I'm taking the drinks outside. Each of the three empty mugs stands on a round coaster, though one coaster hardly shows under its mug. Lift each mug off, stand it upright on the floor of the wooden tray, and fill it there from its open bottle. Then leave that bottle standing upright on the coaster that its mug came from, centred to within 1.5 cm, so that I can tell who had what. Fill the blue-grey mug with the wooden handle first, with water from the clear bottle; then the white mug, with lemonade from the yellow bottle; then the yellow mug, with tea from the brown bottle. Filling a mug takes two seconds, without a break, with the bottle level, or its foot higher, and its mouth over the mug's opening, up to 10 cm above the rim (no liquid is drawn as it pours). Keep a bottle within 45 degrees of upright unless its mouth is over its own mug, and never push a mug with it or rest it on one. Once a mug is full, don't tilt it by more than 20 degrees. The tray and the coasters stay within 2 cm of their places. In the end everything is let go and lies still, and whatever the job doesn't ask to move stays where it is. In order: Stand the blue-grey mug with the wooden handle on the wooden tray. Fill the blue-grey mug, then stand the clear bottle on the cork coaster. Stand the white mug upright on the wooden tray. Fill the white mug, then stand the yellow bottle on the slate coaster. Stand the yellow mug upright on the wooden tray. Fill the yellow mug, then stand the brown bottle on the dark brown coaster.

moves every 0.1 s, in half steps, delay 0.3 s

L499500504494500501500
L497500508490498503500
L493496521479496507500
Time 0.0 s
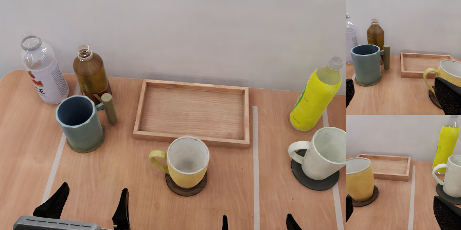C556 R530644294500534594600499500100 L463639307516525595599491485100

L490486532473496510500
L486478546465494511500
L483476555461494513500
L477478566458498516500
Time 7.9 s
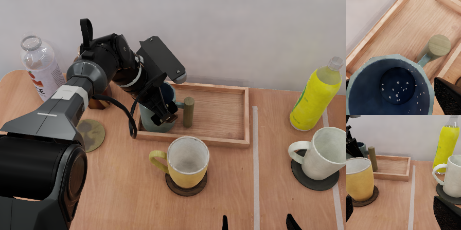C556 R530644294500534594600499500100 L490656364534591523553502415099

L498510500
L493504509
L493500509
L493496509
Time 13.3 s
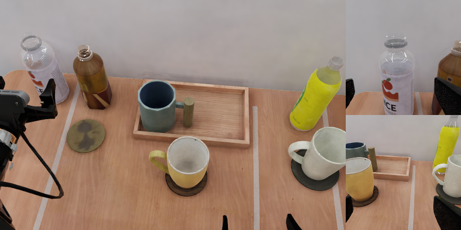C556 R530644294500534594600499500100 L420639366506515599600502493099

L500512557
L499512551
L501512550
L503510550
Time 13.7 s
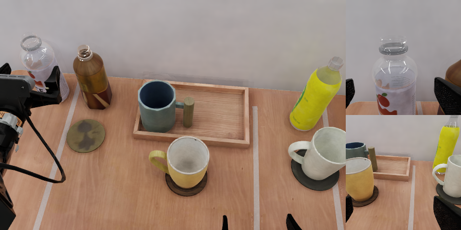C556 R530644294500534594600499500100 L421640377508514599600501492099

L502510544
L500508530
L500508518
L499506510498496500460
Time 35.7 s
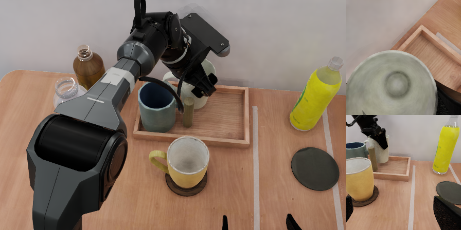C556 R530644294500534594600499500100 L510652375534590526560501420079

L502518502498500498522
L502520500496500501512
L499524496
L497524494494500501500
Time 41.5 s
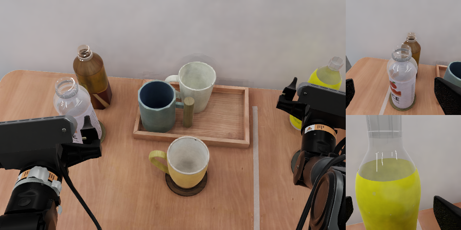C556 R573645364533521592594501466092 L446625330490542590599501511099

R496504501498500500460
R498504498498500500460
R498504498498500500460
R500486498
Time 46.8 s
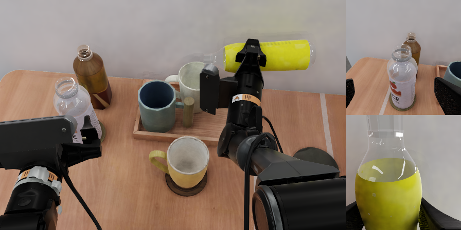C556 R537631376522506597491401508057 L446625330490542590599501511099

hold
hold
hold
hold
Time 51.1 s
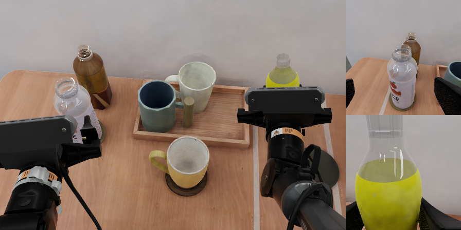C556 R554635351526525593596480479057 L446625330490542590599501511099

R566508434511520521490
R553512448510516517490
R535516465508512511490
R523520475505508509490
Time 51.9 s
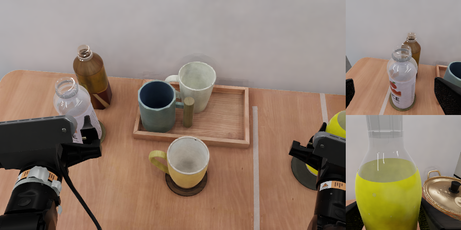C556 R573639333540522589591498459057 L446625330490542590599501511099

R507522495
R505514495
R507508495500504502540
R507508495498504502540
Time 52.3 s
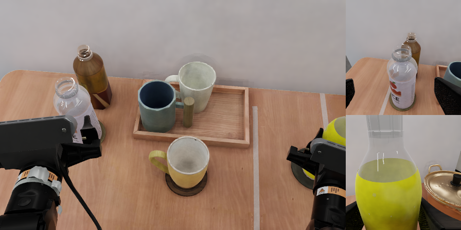C556 R573643333540522589591500460058 L446625330490542590599501511099

R507514493497504505528
R507524491493506505508
R505522491493504505500
R503522494493504505500
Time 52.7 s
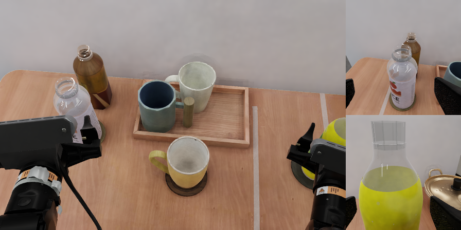C556 R573641334540518590592500460094 L446625330490542590599501511099

R499520494493502505500
R499514496494500503500
R497508496
R498504498
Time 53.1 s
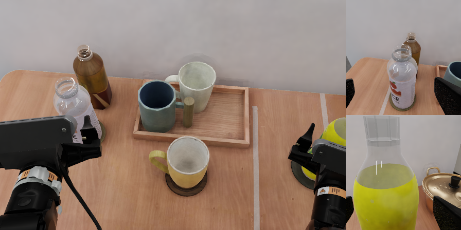C556 R574642333541519589591500458099 L446625330490542590599501511099

hold
hold
hold
hold
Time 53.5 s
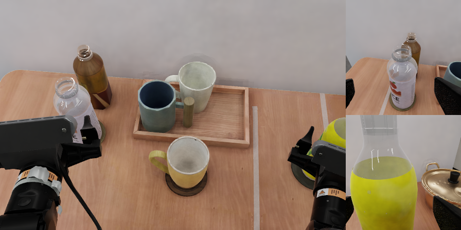C556 R574644332541522588590501457099 L446625330490542590599501511099

R488494484
R479490467498500502500
R459484449493498505500
R444482443487498506500
R433488451481494511500
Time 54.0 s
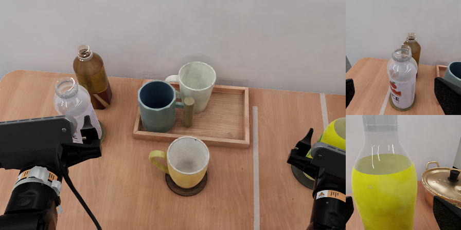C556 R573644330541523588591500458099 L446625330490542590599501511099

R428494462475490512500
R425496472471486512500
R420494479467480513500
R422486491471476510500
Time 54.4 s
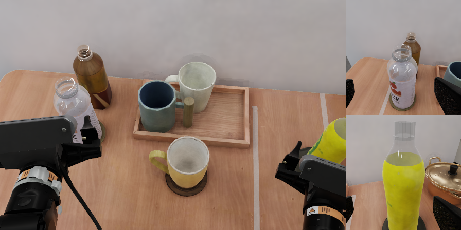C556 R564641322538530588592500460099 L446625330490542590599501511099

R425482496473474508500
R428478502475472506500
R428474504477468505500
R413458510475458506500
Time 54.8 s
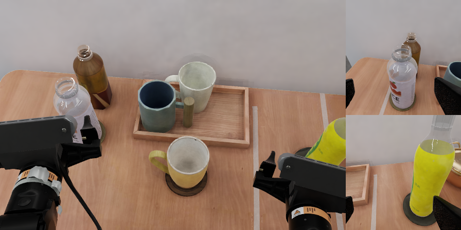C556 R550641318523549584596500473099 L446625330490542590599501511099

R393446513471446506500
R380452511470438504500
R379468503470436500500
R384502496471436496500
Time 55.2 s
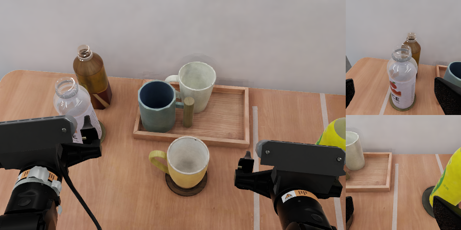C556 R539636319508561579600499490099 L446625330490542590599501511099

R390524491473438494500
R406538491477446493500
R419542495481454493500
R439534500485468494500
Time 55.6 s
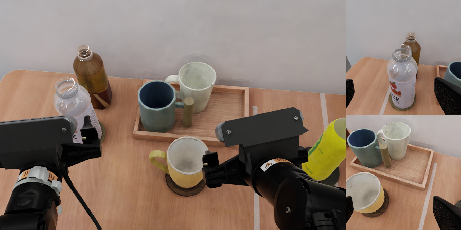C556 R519634319481575563595499530099 L446625330490542590599501511099

R454524502489478495500
R472508502496488499500
R484498502500492500500
R492494503
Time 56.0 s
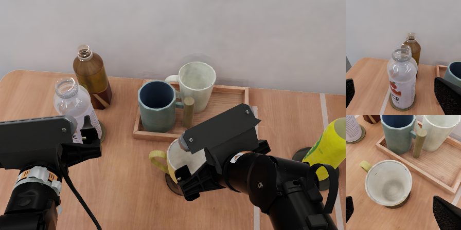C556 R510641318473582551588500548099 L446625330490542590599501511099

R494494503
R492494503
R492492503
R494492503
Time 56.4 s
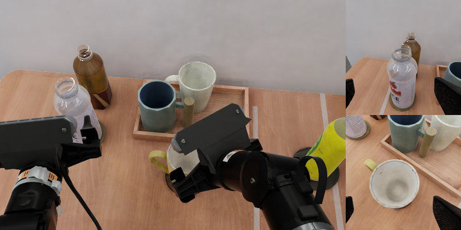C556 R508642318472583548586499552099 L446625330490542590599501511099

R494494501
R496498499
hold
hold
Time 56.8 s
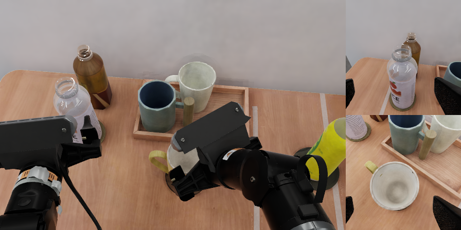C556 R507641319471582549586499552099 L446625330490542590599501511099

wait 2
R493522511
R485542524
R481560537
R481570541
R485562534
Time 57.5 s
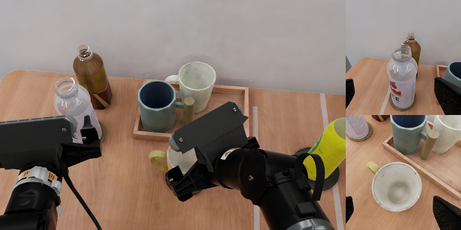C556 R506643320470583548585500553099 L446625330490542590599501511099

R490550528
R495534519
R500522512
R503514506502502498460
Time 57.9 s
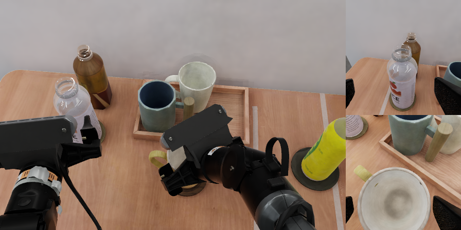C556 R502654326470583548585501553099 L446625330490542590599501511099

R504508501500502498460
R504506499500502498460
R504506497500502498460
R504506497500502498460
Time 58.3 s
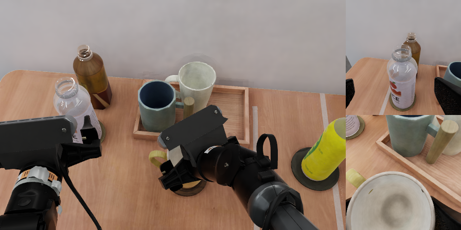C556 R502656327470582548585500552080 L446625330490542590599501511099

R504506497500502498460
R502490500
R502472500
R502452498
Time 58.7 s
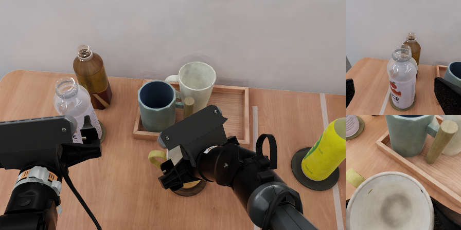C556 R501656327470582549585500552080 L446625330490542590599501511099

R500434498
R499438506
R498450512508500503490
R498466512508500503490
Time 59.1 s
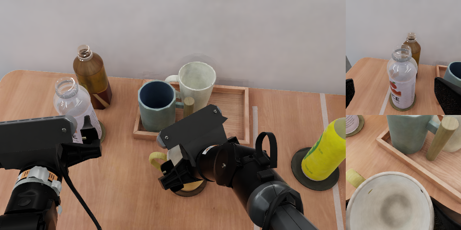C556 R502654325472585545585501552080 L446625330490542590599501511099

R500470512508500503490
R500470512508502503490
R498470514511502505490
R498474512508500503490
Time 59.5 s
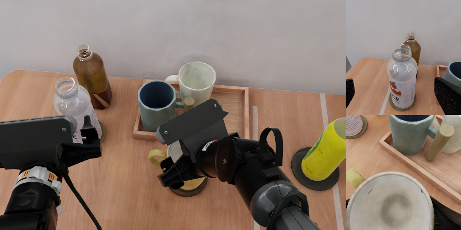C556 R502651325472585544585501552080 L446625330490542590599501511099

R499484508506500501490
R501492506
R501496504
hold
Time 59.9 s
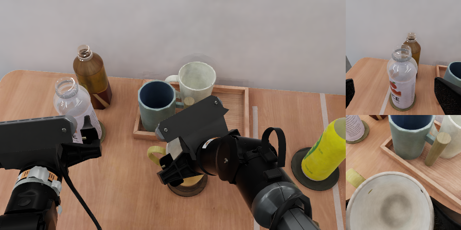C556 R501648326471584547585500553080 L446625330490542590599501511099

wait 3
R515490522500496500490
R530482542500492500490
R552480568500480500490
R566486580498472498490
R572502581496464499490
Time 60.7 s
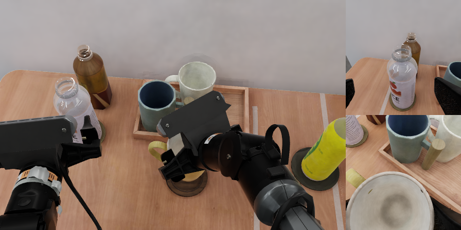C556 R503646329471582548585499553080 L446625330490542590599501511099

R570518579496460499490
R557528563494462501490
R545532548494466501490
R528532528492474503490
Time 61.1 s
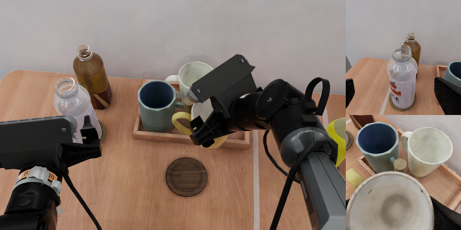C556 R515643345465582546577497563080 L446625330490542590599501511099

R519532518492478503490
R506532503493484505490
R497532496493490505490
R490534489493494505490
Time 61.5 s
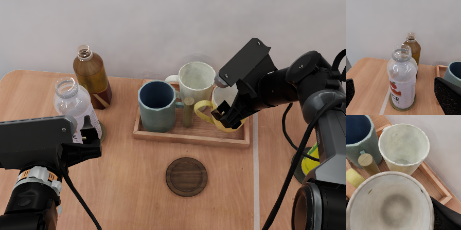C556 R525647355460582541567496574080 L446625330490542590599501511099

R488532488493496505490
R488538486493496505506
R488544488493496505500
R488534488495498505500
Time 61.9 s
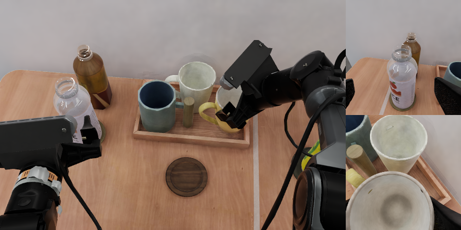C556 R527651357458583538563496577080 L446625330490542590599501511099

R488522488495498505500
R488514488495498505520
R490512487493498505520
R490512485493498505510
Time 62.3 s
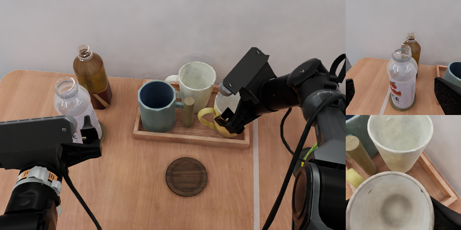C556 R527655357458582538563496578080 L446625330490542590599501511099

R490514483493496505500
R492514485492496503500
R494514487492498503500
R494512489494498503500
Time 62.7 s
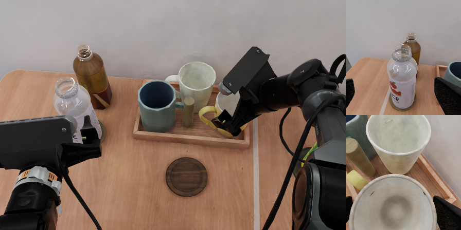C556 R526655357458582539563496577099 L446625330490542590599501511099

R497512490
R497510494
R500504498
hold
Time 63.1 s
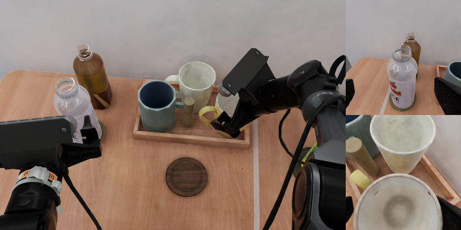C556 R526655356456582537563498578099 L446625330490542590599501511099

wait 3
R513480490500504500500 L500496518492502499500
R528462482500510500500 L499490536484502498500
R540440454505532503500 L501488566469502498500
R547424429511550505500 L504496586457502496500
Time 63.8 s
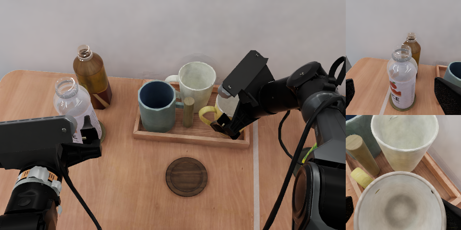C556 R526656356456582536563499578099 L446623331490541591599501511099

R547422415517564506500 L506506600451500493500
R542422413521570505500 L507512606447498495500
R541430418525574505500 L512522603449494495500
R541436418527574506500 L517528597451492495500
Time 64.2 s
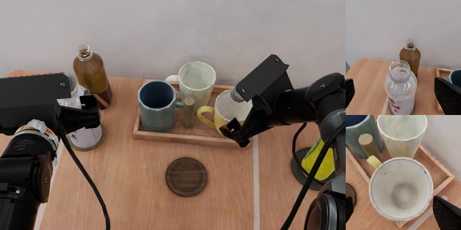C556 R531648346461581544575500566099 L446620343491554584599501510099

R545444417529572506500 L521534578455492494500
R547446415531572506500 L523538561459492494500
R552452412535570503500 L522536539469494494500
R558456409538570501500 L518530526475496495500
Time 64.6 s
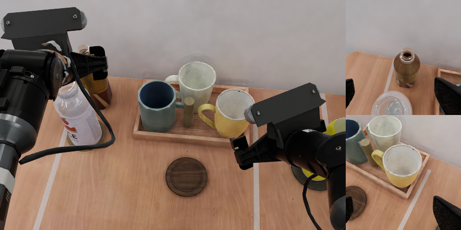C556 R536637328482572567596497528099 L448621363491576564599500513099

R562466411538564499500 L512522511484498498500
R563472413540560498500 L508516501490500499500
R553476428536548495500 L507514495492500499500
R542476440531538494500 L505512495494500499500
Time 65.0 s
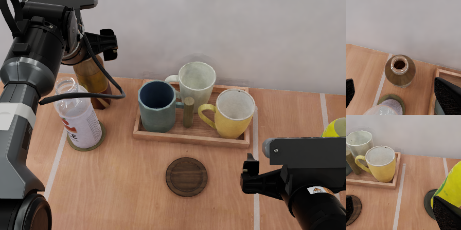C556 R542632314506561579600498494099 L450625369491583555599500516099

R531476461523526495500 L505512495
R523480475517518494500 L505512495
R516482488513510494500 L506512497
R512484496509506495500 L506508497
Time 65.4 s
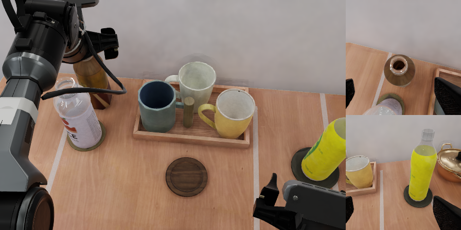C556 R549630302527547584595501469099 L450625369491584553599500516099

R510482501507504495500 L504504497
R508482501507502495500
R508482501507502495500
R508482503507502495500
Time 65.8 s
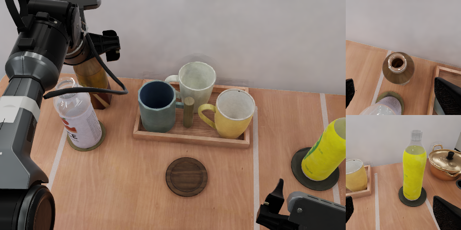C556 R550630300531544584593502464099 L451626369491585552599500516099

R506484501505502495500
R504488501
R502492502
R502494502
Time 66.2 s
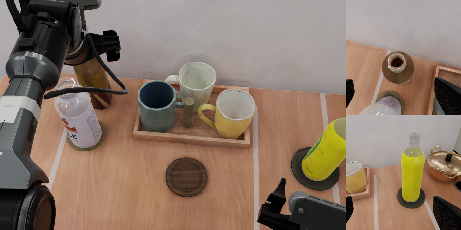C556 R551629300533542585593501464099 L451626369491585551599500516099

R500496500
hold
hold
hold
